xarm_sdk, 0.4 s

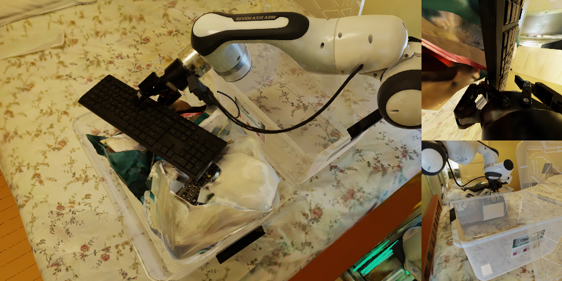R 699 521 259, 5 87 -49, -16 49 86, 76. Camera 116 637 908, 49 -28 -82, -51 -86 -1
arm.set_servo_cartesian([699.4, 520.5, 258.7, 119.9, 9.1, -177.8])
arm.set_gripper_position(732)

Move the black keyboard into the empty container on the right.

arm.set_servo_cartesian([708.1, 520.1, 262.6, 121.6, 9.2, -179.3])
arm.set_gripper_position(151)
